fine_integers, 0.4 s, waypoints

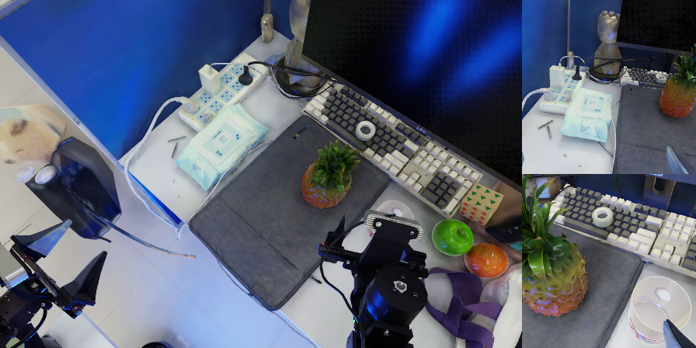R 548 -55 197, 80 37 -47, 42 -91 1, 87. L 230 301 238, 100 3 -4, 3 -99 16, 88. Camera 320 15 773, 30 23 -92, 61 -79 1
54763,-5466,19704,-24615,-5419,-14859,8676,22984,30126,23828,21851,2105,21124,8780

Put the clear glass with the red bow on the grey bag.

55479,-12105,14672,-25951,-4411,-14074,8780,22983,30127,23836,21849,2106,21127,8780
